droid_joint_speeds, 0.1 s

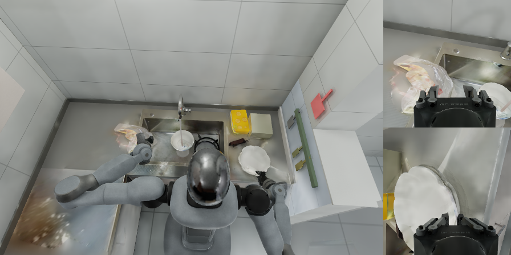R joints -126 64 62 130 128 -16 40, 265 -370 228, 63 10 -77, -76 -12 -64, 14. L joints 0 9 58 -140 -116 10 -58, 411 371 384, 68 18 -71, 26 -97 0, 54. Camera -199 40 1590, 50 3 -86, 5 -100 0

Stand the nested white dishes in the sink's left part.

[-0.06, -0.01, 0.18, 0.16, 0.18, 0.00, 0.17, 1.00, 0.00, 0.00, 0.00, 0.00, 0.00, 0.00, 0.00, 0.46]
